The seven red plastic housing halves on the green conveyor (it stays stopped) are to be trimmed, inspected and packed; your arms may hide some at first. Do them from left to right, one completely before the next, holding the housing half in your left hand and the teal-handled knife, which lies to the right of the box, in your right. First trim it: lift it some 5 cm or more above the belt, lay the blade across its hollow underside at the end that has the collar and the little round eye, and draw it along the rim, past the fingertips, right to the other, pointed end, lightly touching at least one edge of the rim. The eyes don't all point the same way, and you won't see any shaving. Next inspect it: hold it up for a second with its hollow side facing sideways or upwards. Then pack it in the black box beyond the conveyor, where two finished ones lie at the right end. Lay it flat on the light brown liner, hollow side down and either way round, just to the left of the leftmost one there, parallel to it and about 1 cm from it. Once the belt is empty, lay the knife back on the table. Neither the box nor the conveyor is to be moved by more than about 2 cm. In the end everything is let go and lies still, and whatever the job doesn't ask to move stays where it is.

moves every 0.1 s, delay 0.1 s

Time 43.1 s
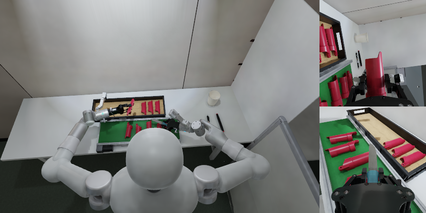C557 R506781398423550540456504410023e613731317 L452758418594504535506400496038e375736319

R502500495499500501490 L501496501496499492490
R503500494 L501493501496500491490
R503500493498500502490 L501497500497500494490
R502500494
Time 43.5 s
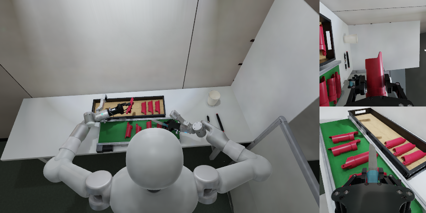C557 R507780396422549539456502410023e614730315 L452756418593496536495400501038e376738319

R502499496
R501498497499500501490
R500499498
hold
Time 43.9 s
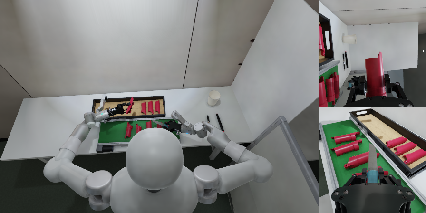C557 R508780395422549539456500410023e615730314 L452756418593495536495400501038e376738319

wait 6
L502500505501500505490
L503501510501499509490
L504499515502498514490
L504501517503498518490
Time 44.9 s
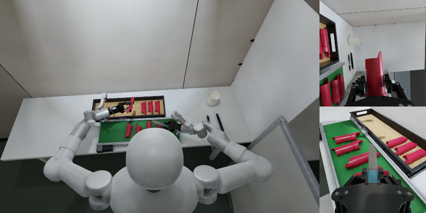C557 R508780395422549539456500410023e615730314 L453758422592508538508400501038e376736321

L504500519504498518490
L505502518503498518490
L505504516503498519490
L505504516503498519490
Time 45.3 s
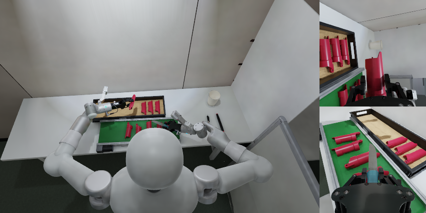C557 R508780395422549539456500410023e615730314 L454760430585532542536407499038e378732326

L505507515503498519490e509499512
L505508514503498519490e510502512
L505508513503497518490
L504509512503498519490
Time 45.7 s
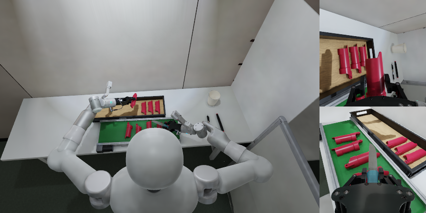C557 R508780395422549539456500410023e615730314 L454765436570554546561421500038e381730331

L504510510502498519490
L504511510502498519490
L503512509503498519490e516506513
L503513508503498519490e517509513
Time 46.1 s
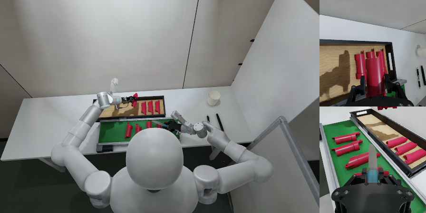C557 R508780395422549539456500410023e615730314 L454770440549571550582443501038e386728336

L505515506502498518490
L504516506502498519490
L503515505502498519490
L502516504502498519490
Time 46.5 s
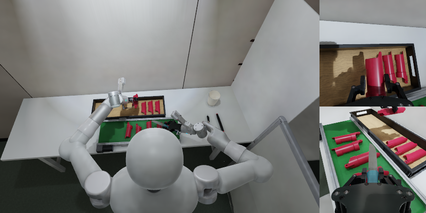C557 R508780395422549539456500410023e615730314 L455777443526581552594467504038e393730342

L501516503503498519490e521507512
L501517503503498519490e523507511
L503527500501499513490
L501532500500499508490
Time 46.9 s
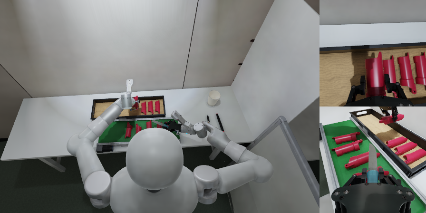C557 R508780395422549539456500410023e615730314 L455785444504583555599492506038e401732346

L498528499500499505490
L500523499
L500520500
L500518500
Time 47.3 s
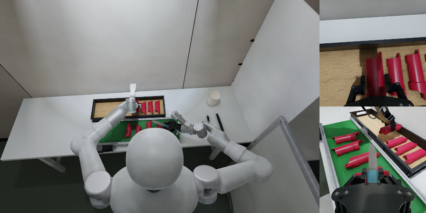C557 R508780395422549539456500410023e615730314 L455795444500583555600496507038e403735347

L500515500
L500512500
L500510500
L500508500
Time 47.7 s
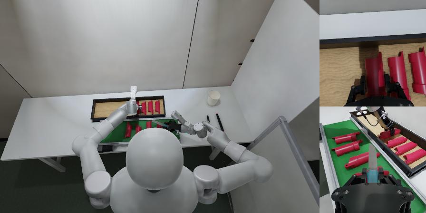C557 R508780395422549539456500410023e615730314 L456800444500583555600496507038e404737347

L499508500
L499508500
L499508500
L499505500
